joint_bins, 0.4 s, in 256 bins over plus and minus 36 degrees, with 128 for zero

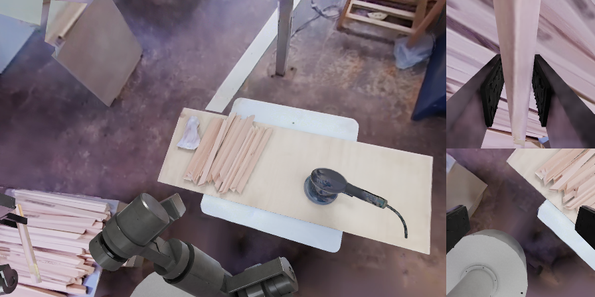R joints 150 -109 -120 -89 22 127 16, 413 9 306, 27 20 -94, 56 -83 -1, 94. L joints -101 -75 75 -116 -28 138 -35, 314 567 146, -14 -17 -98, 57 -82 7, 22. Camera 368 -272 984, 32 19 -93, 15 -98 -14

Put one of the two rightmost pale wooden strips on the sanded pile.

128 128 128 128 128 128 128 255 130 129 128 129 128 125 128 0
